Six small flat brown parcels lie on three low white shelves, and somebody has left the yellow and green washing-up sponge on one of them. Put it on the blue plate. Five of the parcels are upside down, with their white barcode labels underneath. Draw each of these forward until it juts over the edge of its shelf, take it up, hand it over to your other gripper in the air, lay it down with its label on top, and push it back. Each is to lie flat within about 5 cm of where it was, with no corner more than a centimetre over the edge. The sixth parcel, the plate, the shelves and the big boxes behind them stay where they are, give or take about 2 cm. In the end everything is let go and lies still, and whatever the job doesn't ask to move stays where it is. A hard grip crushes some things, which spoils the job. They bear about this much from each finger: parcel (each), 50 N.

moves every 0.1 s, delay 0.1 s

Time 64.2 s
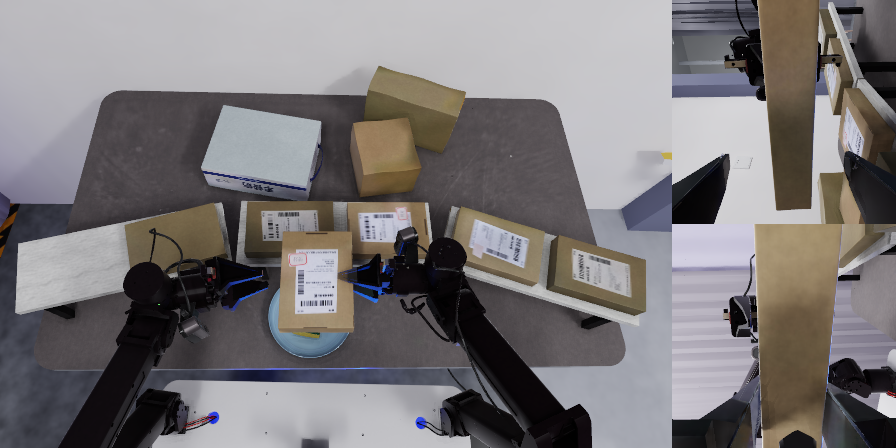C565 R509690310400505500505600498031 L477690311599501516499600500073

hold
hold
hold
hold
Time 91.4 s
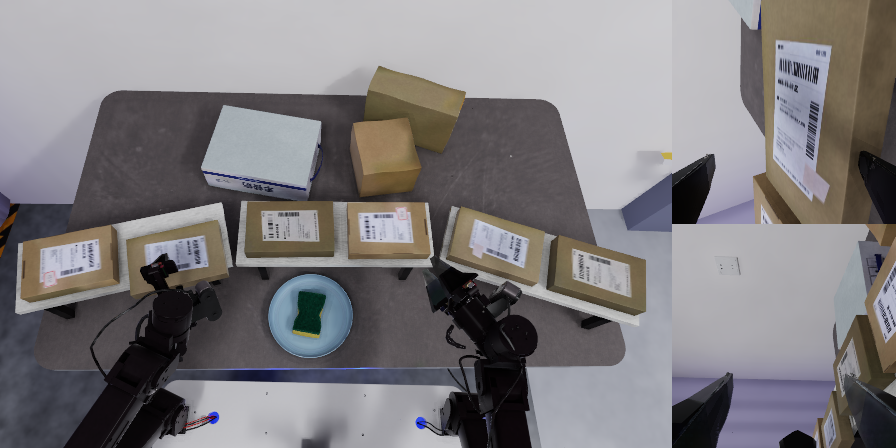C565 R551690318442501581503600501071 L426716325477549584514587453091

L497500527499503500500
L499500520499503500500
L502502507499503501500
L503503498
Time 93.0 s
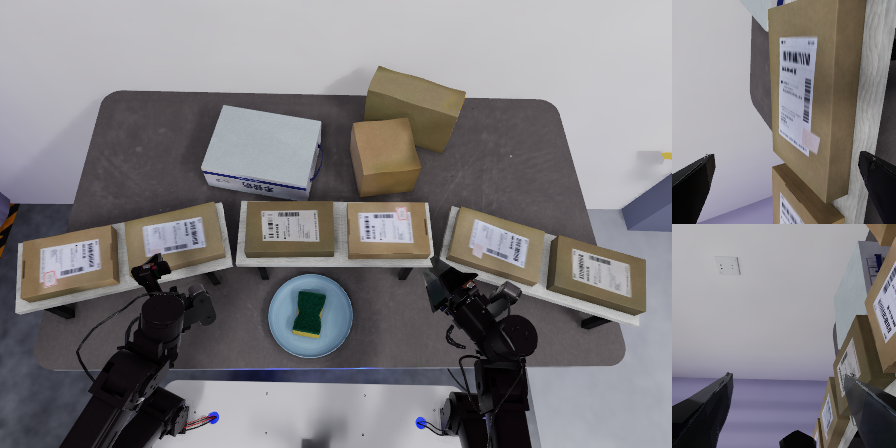C565 R551690318442501581503600501071 L426708320479548585513588454092

L501504498
L500502499
hold
hold
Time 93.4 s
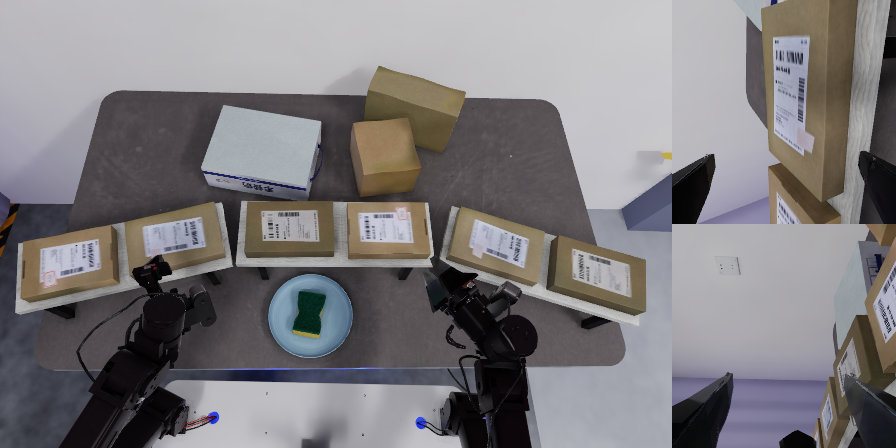C565 R551690318442501581503600501071 L426709320479549584513587452092

hold
hold
hold
hold
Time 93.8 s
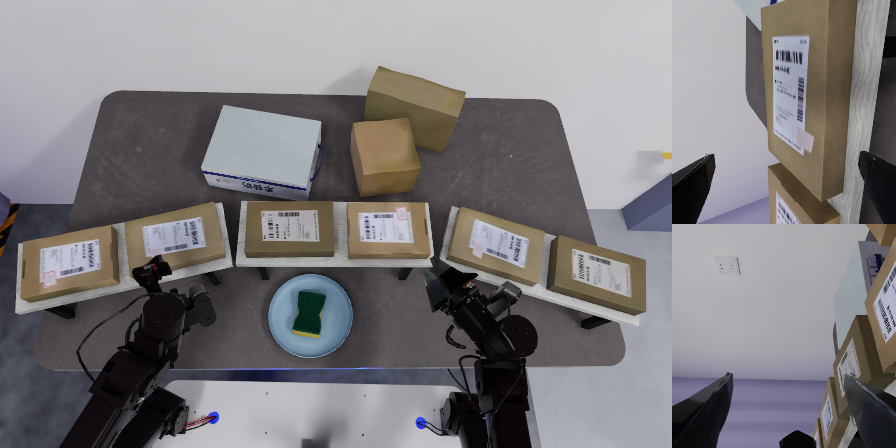C565 R551690318442501581503600501071 L426709320479550584513587452092

hold
hold
hold
hold
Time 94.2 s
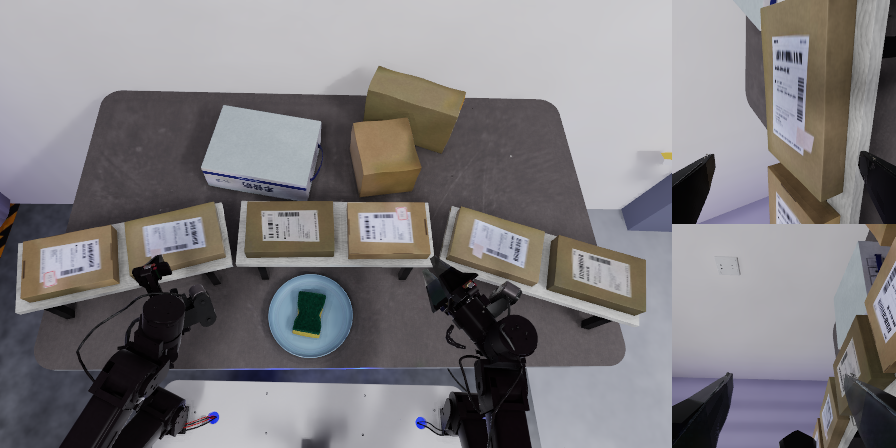C565 R551690318442501581503600501071 L426709320479550584513587452092

hold
hold
hold
hold
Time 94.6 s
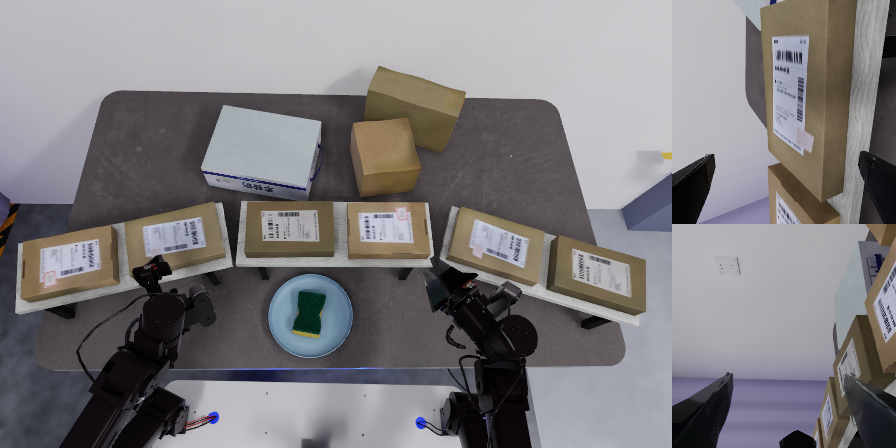C565 R551690318442501581503600501071 L426709320479550584513587452092

done
